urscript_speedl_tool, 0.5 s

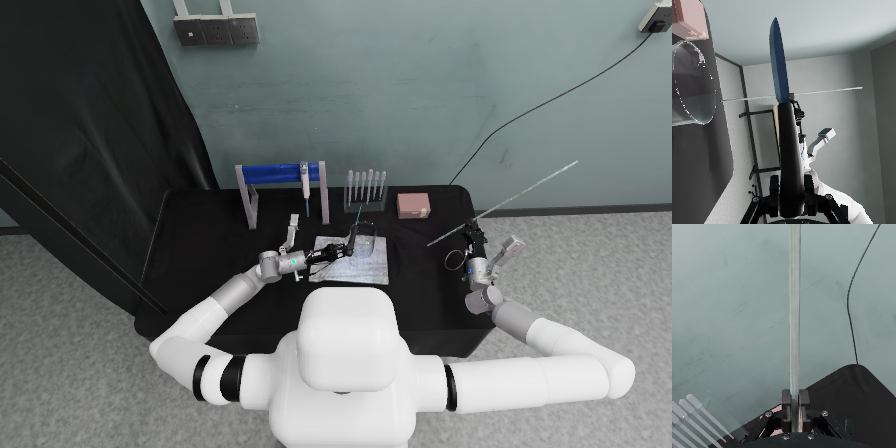R 418 984 633, 8 0 100, 85 52 -7, 8. L 33 1004 553, 97 -1 25, 1 -99 -10, 23. Camera 1222, 0 84 54, 100 0 0

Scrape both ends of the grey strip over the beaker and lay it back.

speedl(in_tool([-0.047, -0.030, 0.002, 0.00, 0.01, 1.05]), a=5) # right
rq_move(247) # right
speedl(in_tool([0.000, 0.000, 0.000, 0.00, 0.00, 0.00]), a=5) # left
rq_move(209) # left
